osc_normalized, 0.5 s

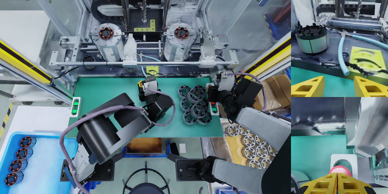R 345 -317 14, 71 4 -70, 0 -100 -6, 0. L 378 -6 20, 96 23 -17, 24 -97 3, 33. Camera 92 0 591, 34 0 -94, 0 -100 0

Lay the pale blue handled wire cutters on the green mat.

[0.000, -0.001, 0.000, 0.000, 0.000, 0.000, 1.00, 0.002, 0.001, 0.004, 0.000, 0.000, 0.000, 0.31]
